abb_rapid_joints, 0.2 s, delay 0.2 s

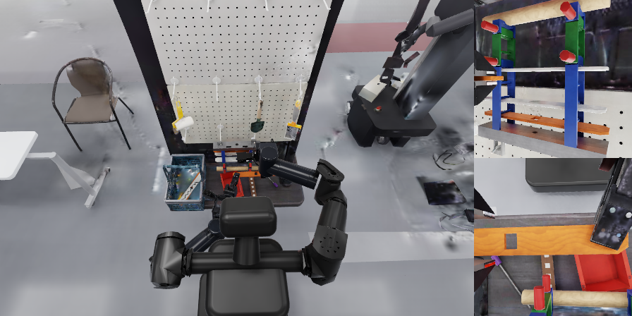R joints -72 -26 84 -91 12 64 83, 500 -105 251, 0 -1 -100, 100 1 0, 44. L joints -3 20 -47 -102 105 -30 -2, 492 27 239, 95 -31 0, 0 0 100, 5. Camera -156 18 1342, 57 1 -82, 0 -100 -1
T_ROB_R: MoveAbsJ [-71.6,-25.7,83.6,-91.1,12.0,63.8,83.1], vmax, fine, tool0;
T_ROB_R: g_MoveTo 44.2;
T_ROB_L: MoveAbsJ [-3.0,20.0,-47.5,-102.1,105.3,-29.6,-2.4], vmax, fine, tool0;
T_ROB_L: g_MoveTo 4.5;

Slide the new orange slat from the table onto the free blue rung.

T_ROB_R: MoveAbsJ [-72.5,-26.7,83.4,-93.6,12.1,64.7,83.6], vmax, fine, tool0;
T_ROB_R: g_MoveTo 46.3;
T_ROB_L: MoveAbsJ [-3.0,20.0,-47.6,-102.1,105.2,-29.3,-2.5], vmax, fine, tool0;
T_ROB_L: g_MoveTo 0.0;
